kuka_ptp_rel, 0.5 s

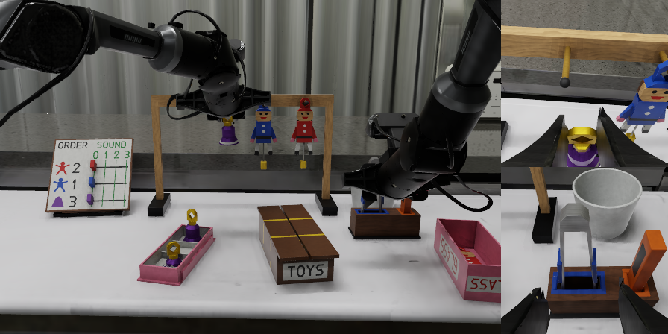R joints 7 106 -47 6 -23 -2, 462 -250 96, 85 5 -52, 6 -100 0, 50. L joints -36 131 -115 58 38 -75, 563 12 205, 88 1 -47, 3 -100 5, 19. Camera -271 -71 323, 97 5 -25, 5 -100 0

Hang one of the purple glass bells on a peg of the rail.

R: GRIP(50.4)
L: PTP_REL {A1 0.33, A2 1.45, A3 -2.45, A4 -1.00, A5 0.32, A6 1.56}
L: GRIP(13.5)
